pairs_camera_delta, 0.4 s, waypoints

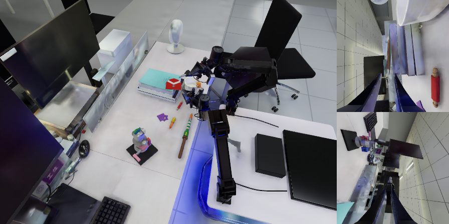R 118 -206 1028, -81 45 -37, 12 -49 -87, 10. L 102 -130 1262, -66 -57 49, -2 67 74, 27. Camera 1023, 0 -62 -79

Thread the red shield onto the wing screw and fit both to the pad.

R: position x=-4 y=+0 z=+10 rotation rx=-0.8 ry=+2.5 rz=+0.0 grip=-10 | L: position x=-15 y=-13 z=+6 rotation rx=+1.6 ry=-0.9 rz=+0.3 grip=-1
